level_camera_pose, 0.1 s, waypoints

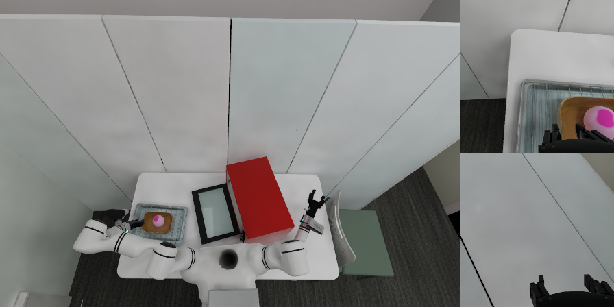R 521 1280 529, 46 -21 86, 80 51 -31, 62. L -480 1342 392, 15 86 49, 99 -13 -6, 25. Camera 1445, 1 85 53, 100 -2 0
R630820382546479586580551469062 L380835348515586549599487494025

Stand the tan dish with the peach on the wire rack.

L379830347514586549599487494025
